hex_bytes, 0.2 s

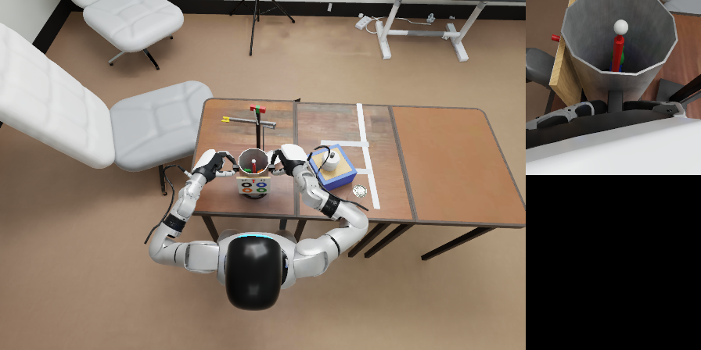R 39 923 544, -67 75 1, -5 -6 100, 16, tips -19 122 166, -20 148 171, -20 111 95, -39 113 88, -57 125 83. L -101 921 545, 86 51 8, -6 -5 100, 17, tips 5 121 167, 5 149 170, 13 112 98, 34 115 95, 53 125 92. Camera 1067, 0 87 49, 100 0 0

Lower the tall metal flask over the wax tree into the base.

7E77F481E800800800FFF80080080080080080080080080080080080080080080081D7FF8167FE8077E7FFF800800800800800800800800800800800800800800800
